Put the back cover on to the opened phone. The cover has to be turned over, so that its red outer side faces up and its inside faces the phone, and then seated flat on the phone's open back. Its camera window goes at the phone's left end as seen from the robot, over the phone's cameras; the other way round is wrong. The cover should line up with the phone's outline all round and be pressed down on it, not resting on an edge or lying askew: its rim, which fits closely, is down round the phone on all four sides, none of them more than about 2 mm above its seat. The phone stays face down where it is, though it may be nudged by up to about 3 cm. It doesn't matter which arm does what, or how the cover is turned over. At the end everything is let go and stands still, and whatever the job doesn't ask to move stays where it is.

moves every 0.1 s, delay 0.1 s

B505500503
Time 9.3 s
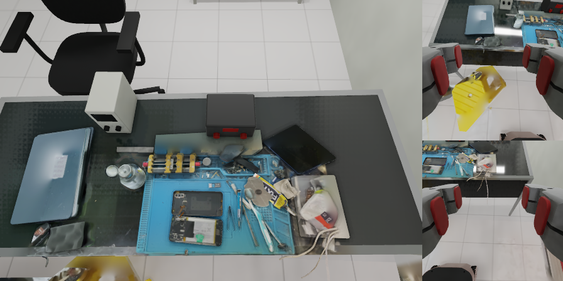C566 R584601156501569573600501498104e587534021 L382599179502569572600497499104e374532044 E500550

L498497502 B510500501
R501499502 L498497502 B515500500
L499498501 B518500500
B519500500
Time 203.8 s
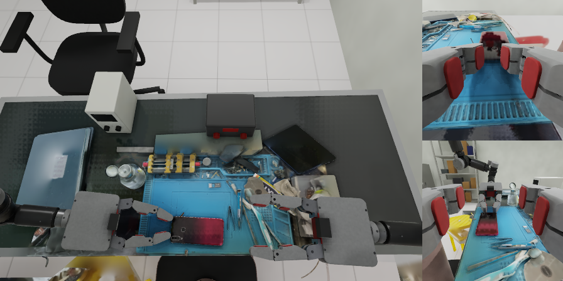C566 R518642260400501507507503600095e625604207 L461674260595530493492503400033e358612217 E500550

hold
L500499500500500500506
hold
hold
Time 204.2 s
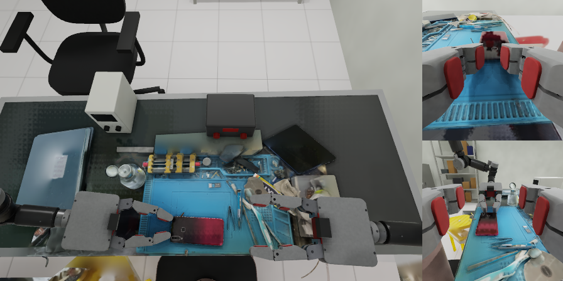C566 R518642260400501507507503600095e625604207 L461674260595530493492503400030e358612217 E500550

hold
L500500500500500500505
L500500500500500500505
hold
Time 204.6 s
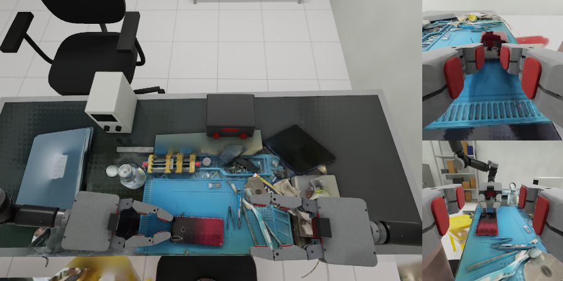C566 R518642260400501507507503600095e625604207 L461674260595530493492503400032e358612217 E500550

hold
L500499500500500500506
L500499500500500500507
hold
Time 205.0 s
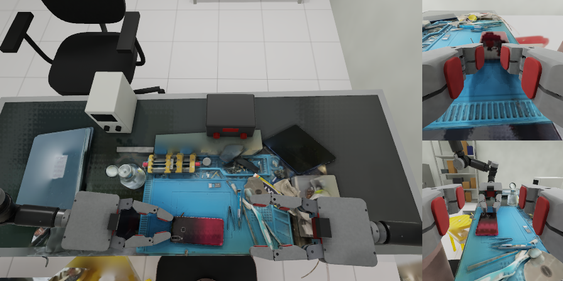C566 R518642260400501507507503600095e625604207 L461674260595530493492503400033e358612217 E500550

hold
L500500500500500500506
L500500500500500500506
hold
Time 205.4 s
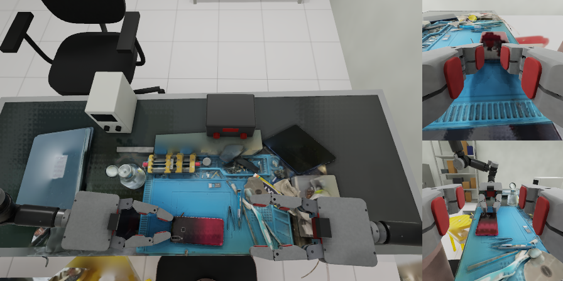C566 R518642260400501507507503600095e625604207 L461674260595530493492503400032e358612217 E500550

hold
L500500500500500500505
L500500500500500500505
hold
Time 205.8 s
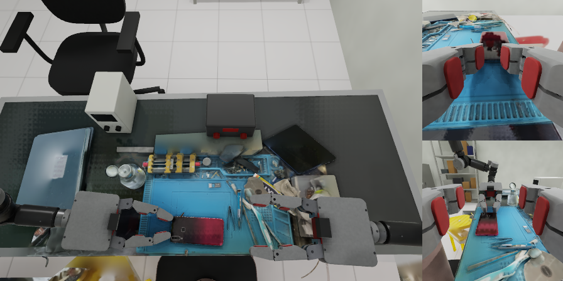C566 R518642260400501507507503600095e625604207 L461674260595530493492503400033e358612217 E500550

hold
L500499500500500500506
L500499500500500500506
hold
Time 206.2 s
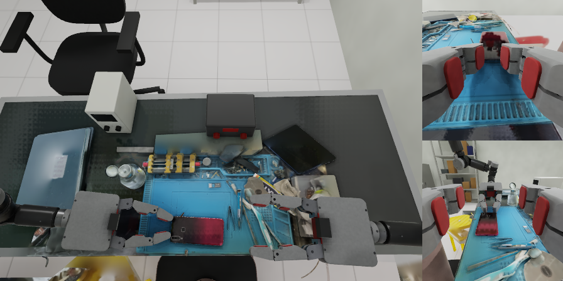C566 R518642260400501507507503600095e625604207 L461674260595530493492503400031e358612217 E500550

hold
L501500500500500500506
L500500500500500500506
hold
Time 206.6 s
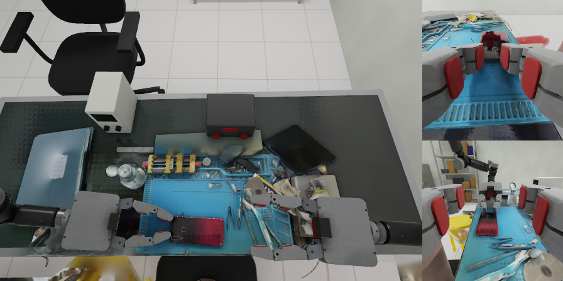C566 R518642260400501507507503600095e625604207 L461674260595530493492503400031e358612217 E500550

hold
L501500500500500500506
L500499500500500500506
L500499500
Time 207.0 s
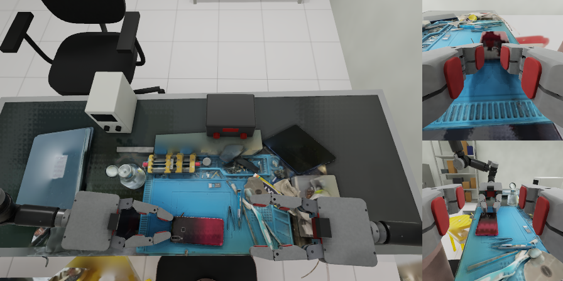C566 R518642260400501507507503600095e625604207 L461674260595530493492503400031e358612217 E500550

hold
L500500500500500500506
L500500500500500500505
hold
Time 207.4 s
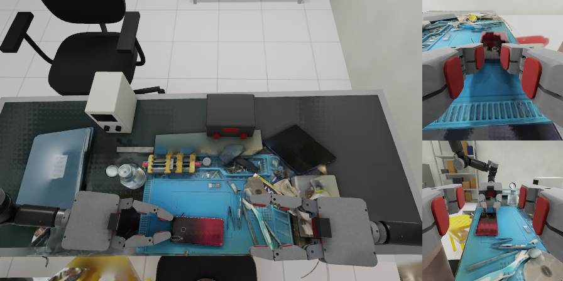C566 R518642260400501507507503600095e625604207 L461674260595530493492503400032e358612217 E500550

hold
L500500500500500500506
L500500500500500500507
hold
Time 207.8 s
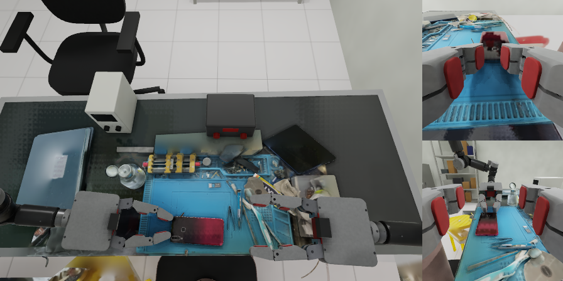C566 R518642260400501507507503600095e625604207 L461674260595530493492503400032e358613217 E500550

hold
L500499499500500500506
L500499500500500500505
hold
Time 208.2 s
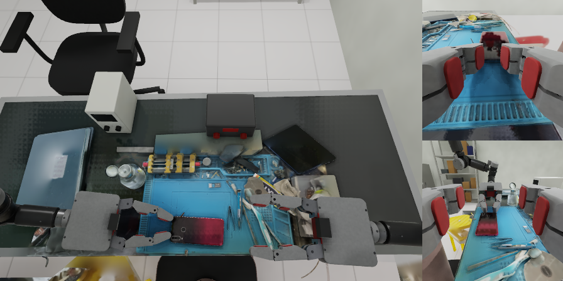C566 R518642260400501507507503600095e625604207 L462674260595530493492503400033e358613217 E500550

hold
L500500500500500500505
L500500500500500500507
hold
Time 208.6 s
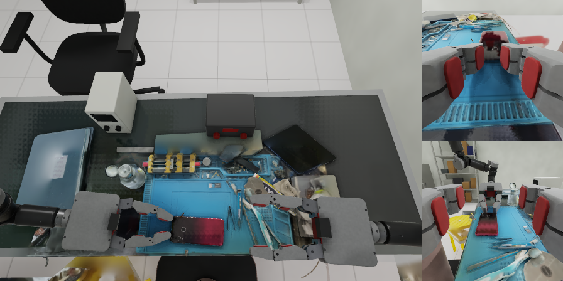C566 R518642260400501507507503600095e625604207 L461674260595530493492503400032e358613217 E500550

hold
L500500500500500500506
L500499500500500500505
hold
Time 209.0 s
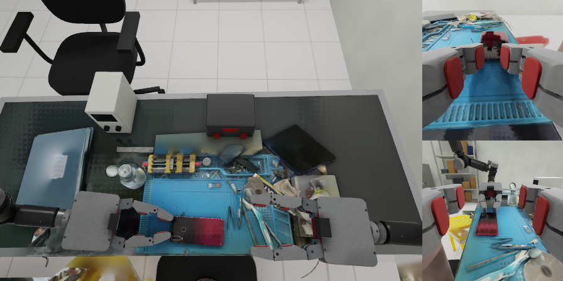C566 R518642260400501507507503600095e625604207 L461674260595530493492503400032e358613217 E500550

hold
L500500500500500500506
L500500500500500500506
hold
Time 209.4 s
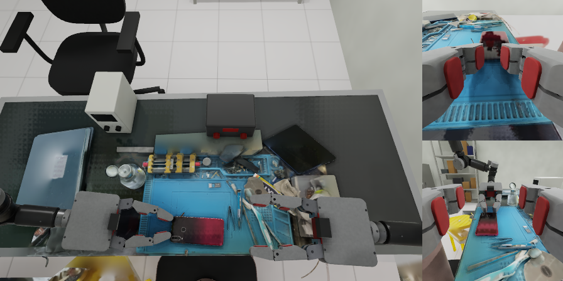C566 R518642260400501507507503600095e625604207 L461674260595530493492503400031e358613217 E500550

L499496500
L498492500500500500506
L504490499500500500506
L510490499
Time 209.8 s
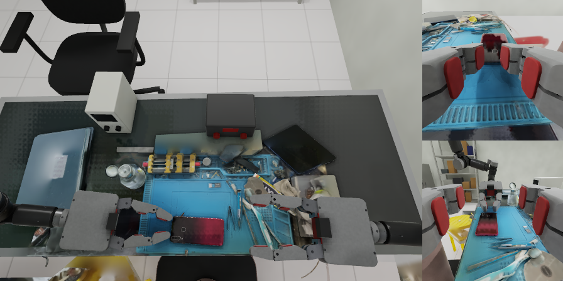C566 R518642260400501507507503600095e625604207 L462671260595530493492503400032e357613216 E500550

L519494498
L526497497500500500505
L530498496500500500506
L531500496
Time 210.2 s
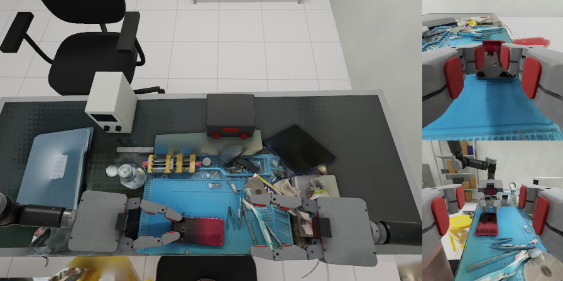C566 R518642260400501507507503600095e625604207 L472669260595531494492503400032e359615214 E500550

L525502497
L519504498500501499506
L512505498500501499505
L506504499
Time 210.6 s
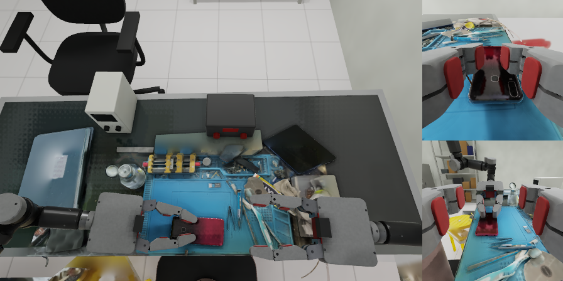C566 R518642260400501507507503600095e625604207 L480671258595530493491503400031e364616214 E500550

L502504500
L501505500500500500507
L500503500500500500506e504502497
L500502500
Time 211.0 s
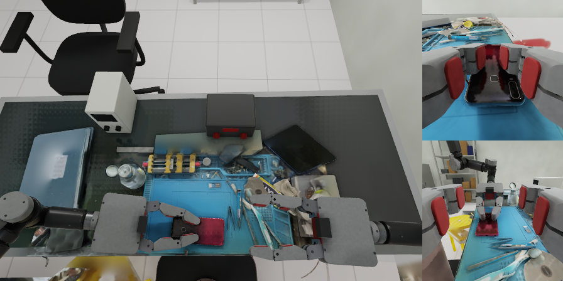C566 R518642260400501507507503600095e625604207 L481672258595530492491503400030e366617215 E500550

hold
hold
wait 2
L500494500
L499487500
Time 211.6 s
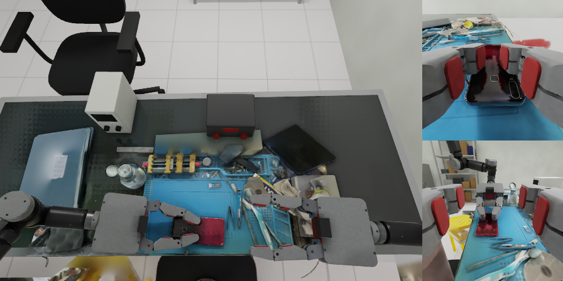C566 R518642260400501507507503600095e625604207 L481672258595530493491503400030e366617214 E500550

L493480500
L488476500
L482472501
L479470501
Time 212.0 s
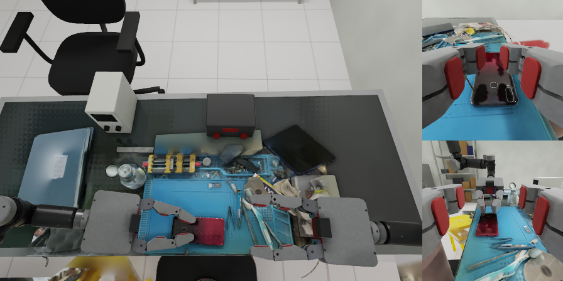C566 R518642260400501507507503600095e625604207 L477662258595530492491503400030e360616213 E500550

L477470502
L478471501
L485479501
L490486501
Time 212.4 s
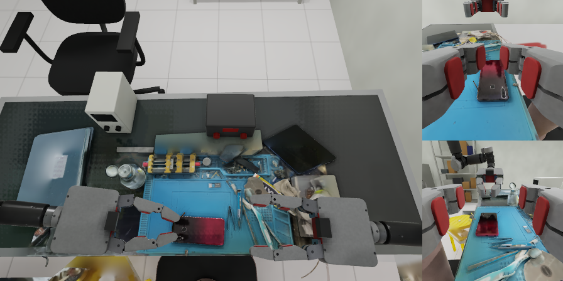C566 R518642260400501507507503600095e625604207 L469649259595530493491504400030e353613211 E500550

L495493500
L498498500e502502497
L500500500e503503497
hold
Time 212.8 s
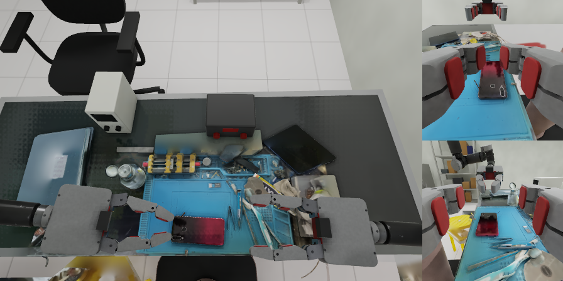C566 R518642260400501507507503600095e625604207 L467648259595530492491503400030e351612211 E500550

hold
hold
L500500500500499500540
L500500500500499500540
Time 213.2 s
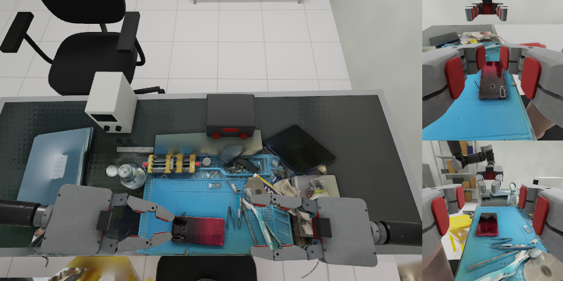C566 R518642260400501507507503600095e625604207 L467648259595530493491503400058e352612211 E500550

L500500500500500500540
L500499501500500500538
L500499500500500500519
hold
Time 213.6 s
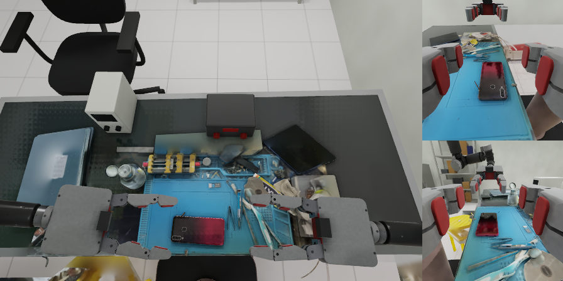C566 R518642260400501507507503600095e625604207 L467648259595530493491503400106e352612210 E500550

hold
hold
hold
hold
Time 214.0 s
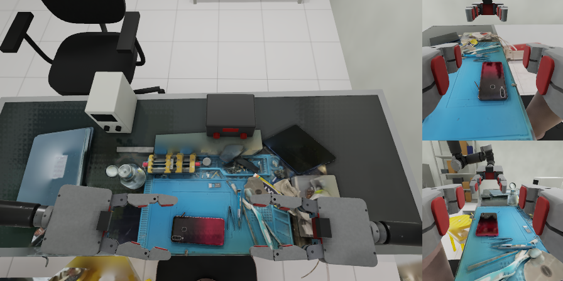C566 R518642260400501507507503600095e625604207 L467648259595530493491503400106e352612210 E500550

hold
hold
hold
hold
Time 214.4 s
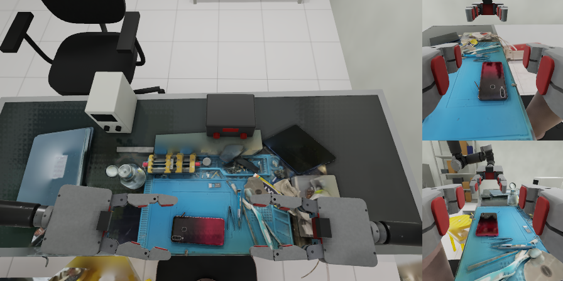C566 R518642260400501507507503600095e625604207 L467648259595530493491503400106e352612210 E500550

hold
hold
hold
hold
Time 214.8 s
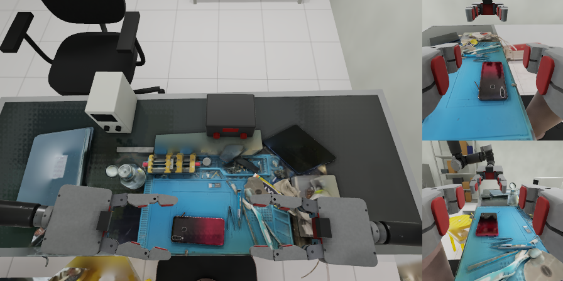C566 R518642260400501507507503600095e625604207 L467648259595530493491503400106e352612210 E500550

done
